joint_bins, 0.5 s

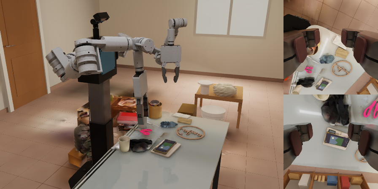R joints -144 -57 -26 93 -65 81 -133, 457 -305 209, 9 1 -100, -5 100 0, 101. L joints -156 -79 121 -90 127 -138 21, 456 331 258, 1 0 -100, 95 32 1, 67. Camera 939 -1681 895, -32 88 -34, 94 34 0

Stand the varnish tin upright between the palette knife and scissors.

128 130 127 122 129 132 119 255 128 128 128 128 128 128 128 163
